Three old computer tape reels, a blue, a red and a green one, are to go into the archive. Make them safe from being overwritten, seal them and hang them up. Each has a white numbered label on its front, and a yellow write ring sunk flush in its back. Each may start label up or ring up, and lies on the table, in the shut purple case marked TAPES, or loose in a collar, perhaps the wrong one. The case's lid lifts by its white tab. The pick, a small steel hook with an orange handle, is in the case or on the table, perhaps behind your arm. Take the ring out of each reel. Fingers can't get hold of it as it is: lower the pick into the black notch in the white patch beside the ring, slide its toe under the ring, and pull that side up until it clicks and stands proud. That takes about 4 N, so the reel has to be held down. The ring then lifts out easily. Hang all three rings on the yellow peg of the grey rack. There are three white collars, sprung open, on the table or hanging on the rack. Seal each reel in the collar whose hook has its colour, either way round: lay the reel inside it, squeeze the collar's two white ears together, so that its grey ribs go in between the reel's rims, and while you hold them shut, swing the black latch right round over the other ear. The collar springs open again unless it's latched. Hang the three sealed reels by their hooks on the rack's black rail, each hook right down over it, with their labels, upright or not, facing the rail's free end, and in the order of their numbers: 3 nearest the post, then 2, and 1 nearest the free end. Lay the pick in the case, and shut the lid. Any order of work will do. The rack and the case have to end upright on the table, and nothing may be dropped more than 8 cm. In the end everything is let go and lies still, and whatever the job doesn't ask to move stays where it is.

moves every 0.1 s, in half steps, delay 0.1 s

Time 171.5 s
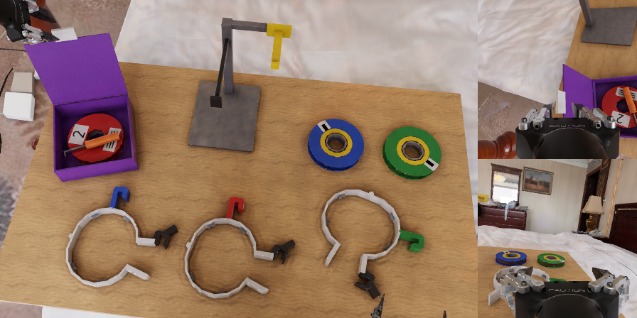C564 R572716284533505594594489468101e525685131 L415677407527587541522536409035e382646291

L512550455470488516500
L514554455470486514500
L512556455474488513500
L505560458478490514500
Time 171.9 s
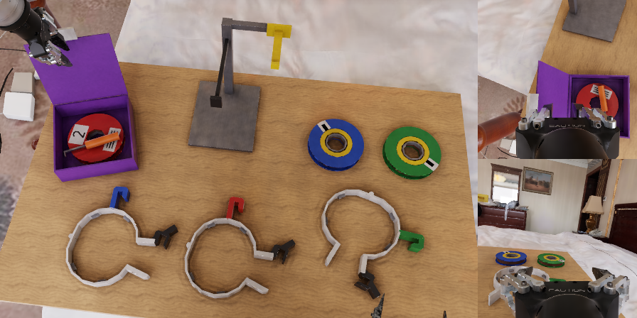C564 R572716284533505594594489468101e525685131 L419688399516596524528519406035e385639294

L505554462482492511500
L512554463485496507500
L512558463487496506500
L512562463487496504500e502494500
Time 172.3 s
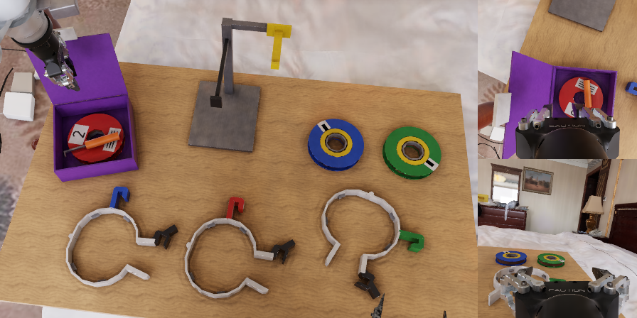C564 R572716284533505594594489468101e525685131 L421699392508599514532510406035e386635294

L512564463489496504500e500492500
L502558469491496508500
L508556468492498503500
L508538478
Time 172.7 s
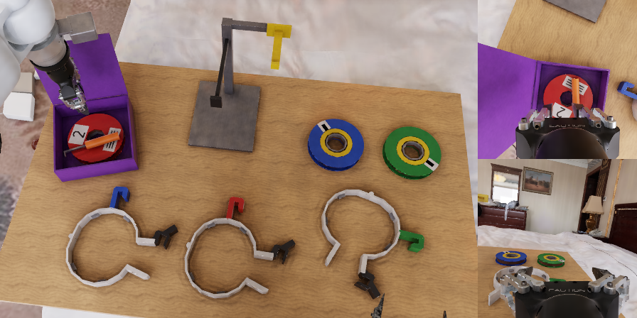C564 R572716284533505594594489468101e525685131 L423711385504600507535505406035e386635294

L505530481494498501500e502484500
L507528484e509460502
L497528486497498505500
L496522487497498505500
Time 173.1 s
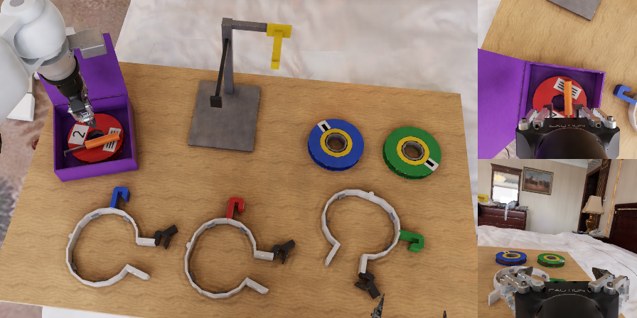C564 R572716284533505594594489468101e525685131 L425718382505600504536502407035e386633294

L500518488
L500514490498500502500
L500514490
L502512491496500503500
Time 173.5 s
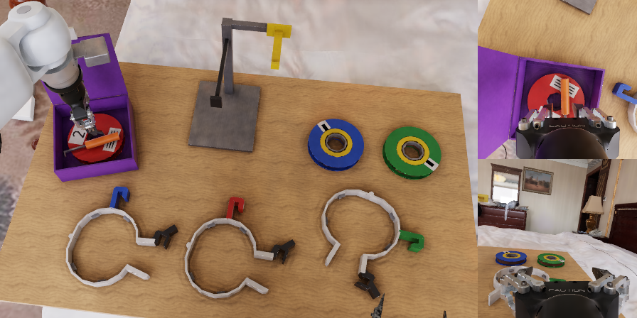C564 R572716284533505594594489468101e525685131 L424722380503600503537501407035e387629295

L502512491
L505510495
L502504498
Le504490501
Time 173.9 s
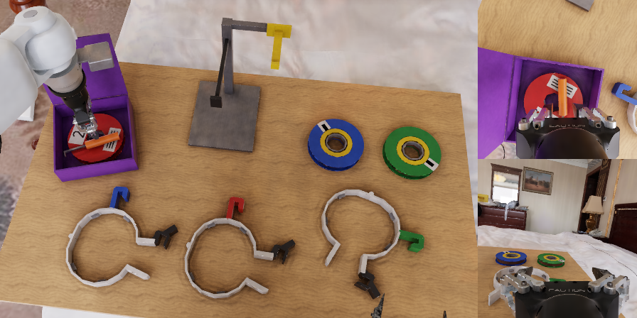C564 R572716284533505594594489468101e525685131 L425724379502600501537500407035e389628295

hold
hold
hold
L502518498
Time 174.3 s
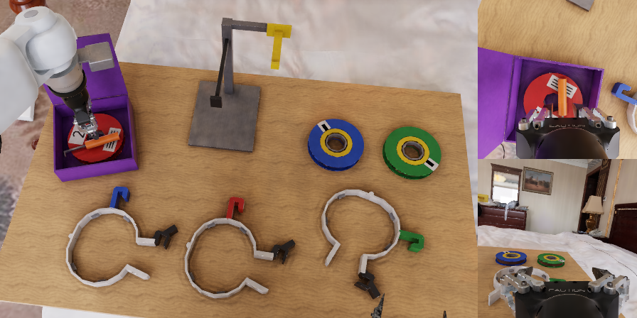C564 R572716284533505594594489468101e525685131 L425724379501600501537500407035e389627295

L499532496500498498500
L499534494
L499526496e509498504
L502520500e511492506
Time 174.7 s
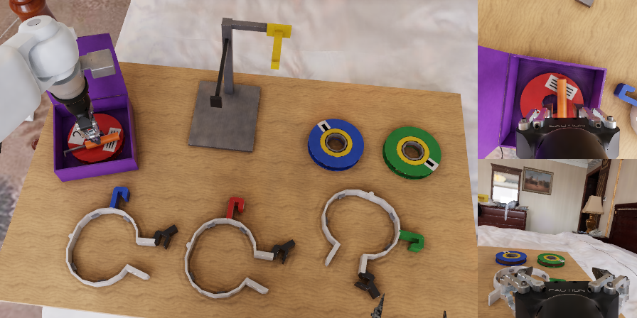C564 R572716284533505594594489468101e525685131 L424729378502600501538500407035e389629296

L494518499
L496514501
L498518498
L500516500
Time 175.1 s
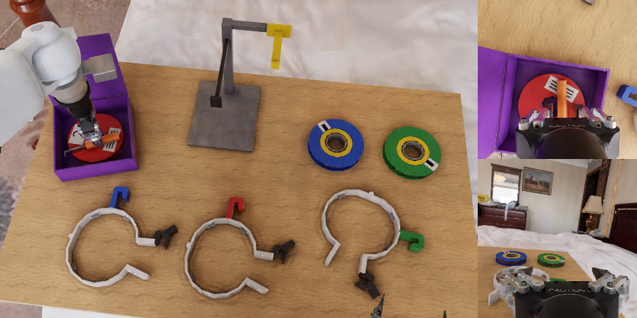C564 R572716284533505594594489468101e525685131 L425733379502600501538500407035e390628296

L502514500e513490506
L502510500e515486505
L492504499500500502465
L496502501500500500465
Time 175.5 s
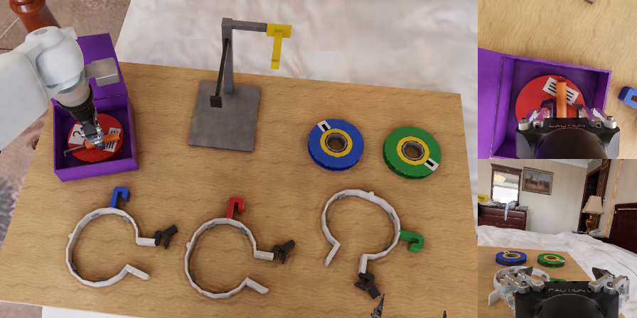C564 R572716284533505594594489468101e525685131 L425735378503600501538500407029e392628297

L500500500500500500477
L498500500498498500484
L498500500498498500484
L498500500500500500484
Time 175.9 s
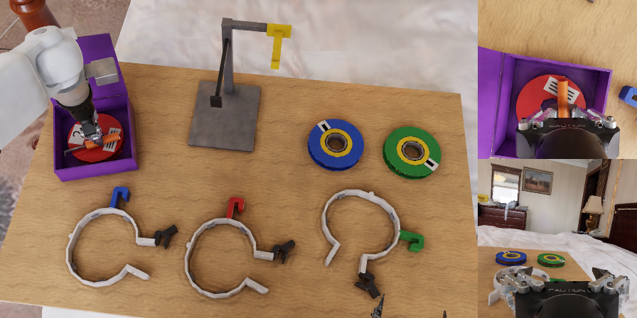C564 R572716284533505594594489468101e525685131 L425735379503600501538500407016e392627297

hold
hold
hold
hold
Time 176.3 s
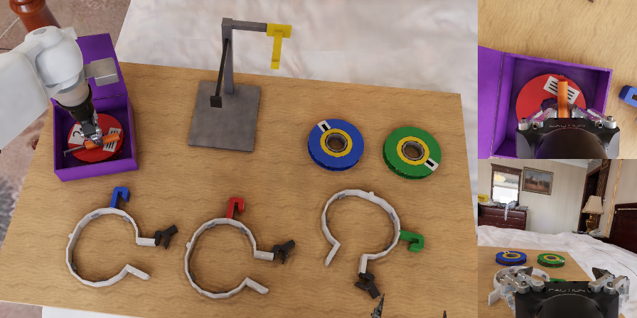C564 R572716284533505594594489468101e525685131 L425735378502600501538500407016e392627297

L502454500
L502408500
L513418502502518500490
L519462494502534500490
L523492484498540500490
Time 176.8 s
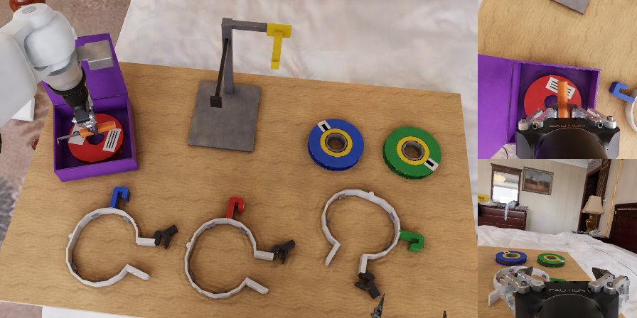C564 R572716284533505594594489468101e525685131 L426722378503600501530500404016e392620295

L524494487500538500490e514476501
L524496489500538500490e514476501
L522496488500538502490
L524496487500538502490
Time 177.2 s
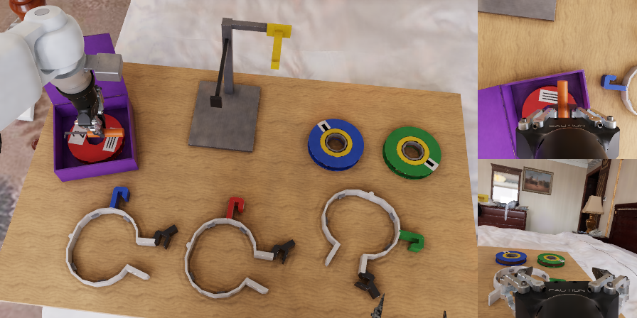C564 R572716284533505594594489468101e525685131 L432721375503600500501500400016e393617295

L526496487500540500490
L524496487500540500490
L524498487500538500490
L528498487498538500490
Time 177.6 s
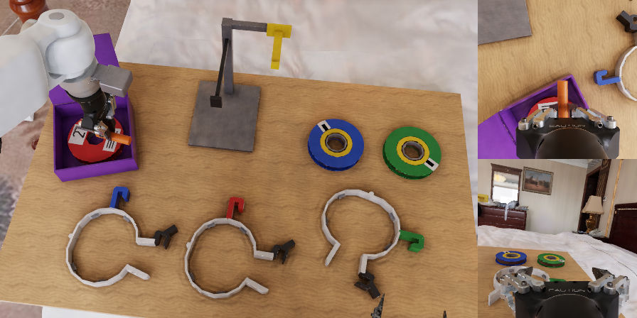C564 R572716284533505594594489468101e525685131 L437721372503600499473500404016e394615295

L528500487498538500490
L528500489500538500490
L530500486502538500490
L536502485502538500490
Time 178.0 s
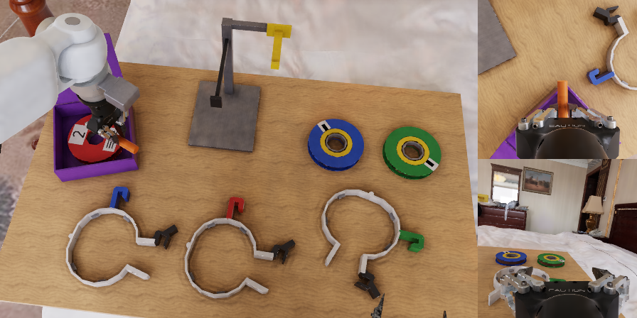C564 R572716284533505594594489468101e525685131 L442721368502600498447499415016e396614296

L540504485500540500490
L544508484500540500490
L545512481500538500490
L553524476500538498490
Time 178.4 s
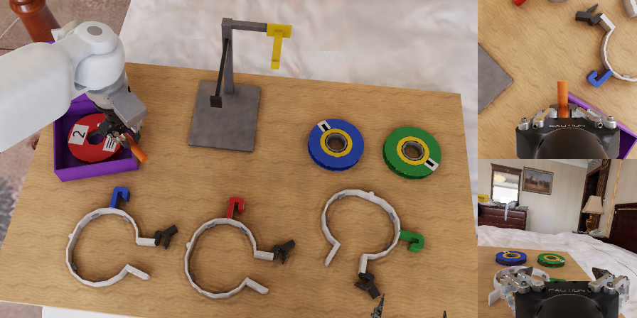C564 R572716284533505594594489468101e525685131 L449722365501600498425499434016e398613297

L560532473500540498490
L562534470498536500490
L556532473498528500490
L545526480500522500490
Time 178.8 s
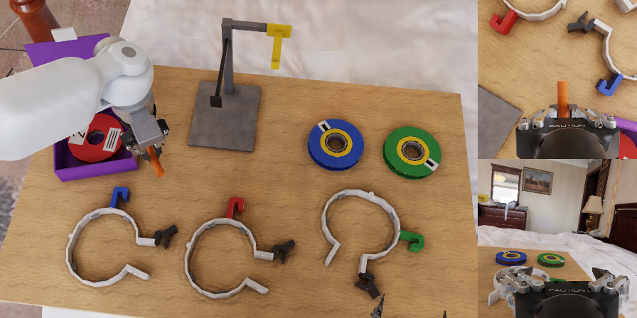C564 R572716284533505594594489468101e525685131 L459728359500600498411499455017e403615299

L530518484500516500490
L521520490500510498490e501518506
L513524496e499522506
L509524494498502498490
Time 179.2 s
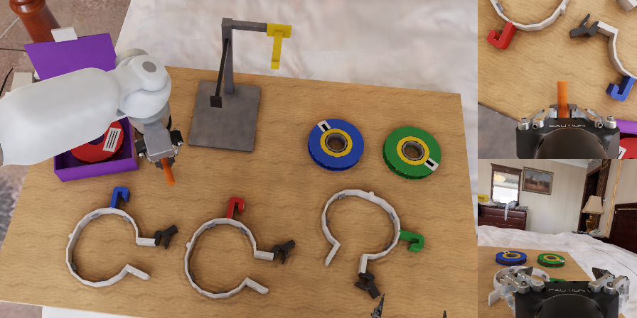C564 R572716284533505594594489468101e525685131 L464733356500600498407499464017e406617301

L508516499
L508514499500504500490
L508514499
L508514499
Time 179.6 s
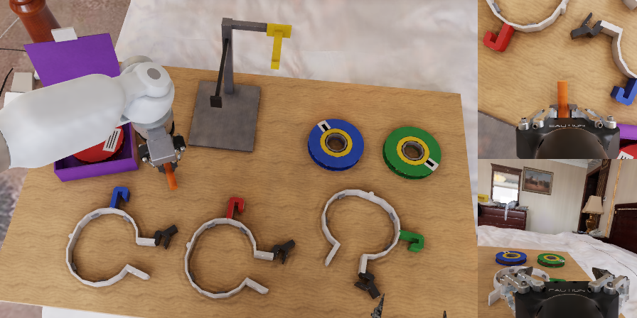C564 R572716284533505594594489468101e525685131 L465737356500600497406499466017e406619302

L506514499502502500490
L504512499
L501506496
hold
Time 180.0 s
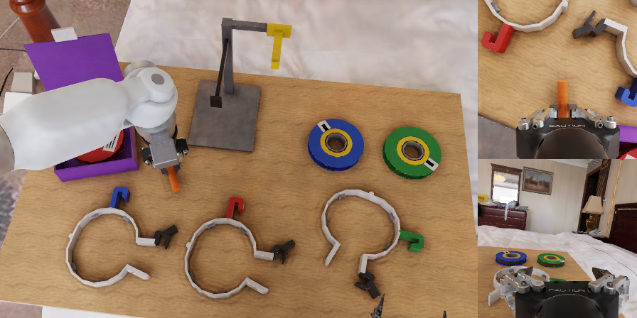C564 R572716284533505594594489468101e525685131 L466739356500600498406500467017e407620303

hold
hold
L500508500
L500514500
L500512498
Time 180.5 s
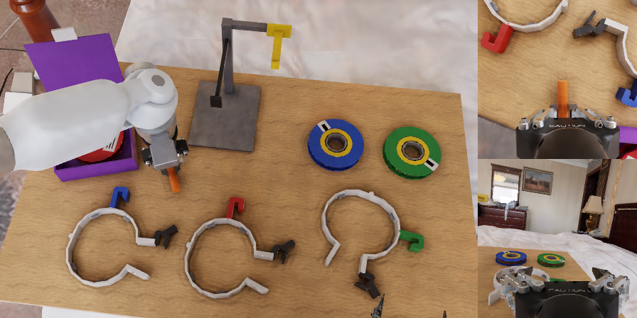C564 R572716284533505594594489468101e525685131 L466739356500600498406500467017e407620303

L500510500
L502512502
L500512500
L500512500
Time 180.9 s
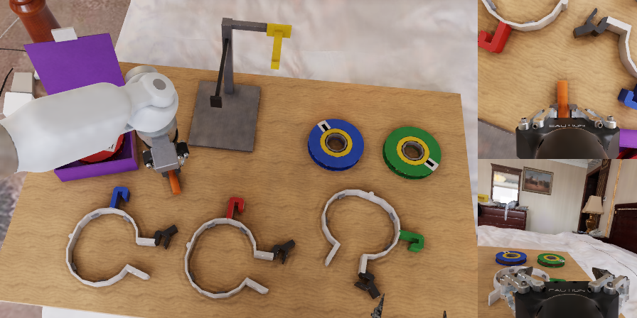C564 R572716284533505594594489468101e525685131 L466742355500600498406500467017e407622303

L500514502
L500500500
L500500500
hold
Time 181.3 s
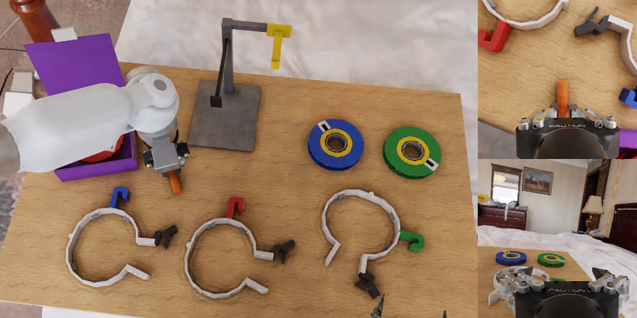C564 R572716284533505594594489468101e525685131 L466742356500600498406500467017e408622303

hold
R477488508508490490460 L500502500500500500515
R452476517516480479460 L500502500500500500515
R448484518514478479468e582502493 L494472501500500500513
R456488516513480483487e599500494 L486442503
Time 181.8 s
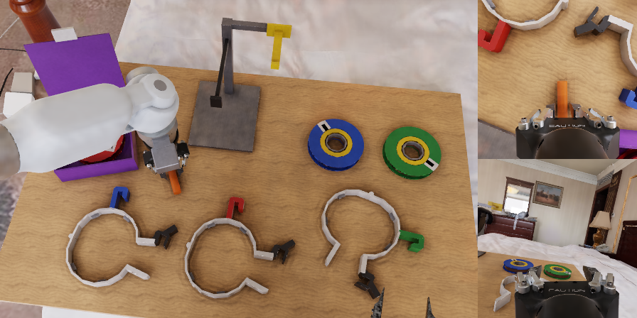C564 R567713286525494597595482474068e529685131 L466742355500600498406499467028e407622303

R458488516511482484500 L487428508502498500500
R462490515512484486500 L468448512504496501500
R464486515514484485500e573506511 L446468514506494501500
R462486513511484484500e586504513 L430478515507492503500e447500477
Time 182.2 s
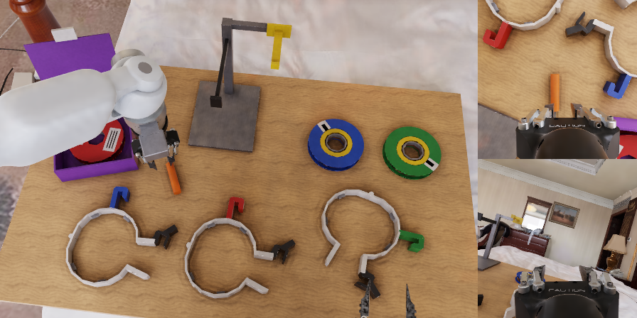C564 R560711289513484598595474483060e541686131 L462732357500600499406500466030e404617300

R458486514511482484500 L432480517505492503533e451506476
R460484515514482485500 L440478515504492501533
R462486515513482483500 L436476518506494501524
R479494508506490491500e537506514 L461484511504496501507
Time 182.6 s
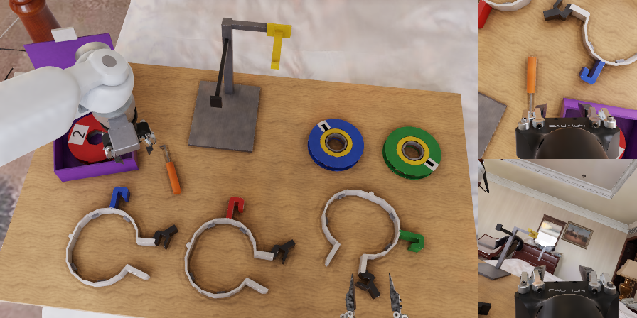C564 R552707292496473596593463493060e554689135 L446728361497600503408499460059e393617295

R479494508506490491500e539506515 L461488509504494501500
R466488512510486486500 L446484514507494503500
R462484515514484485500 L429480521507492503500
R462484515514484485500 L433486521507490503500e463512478
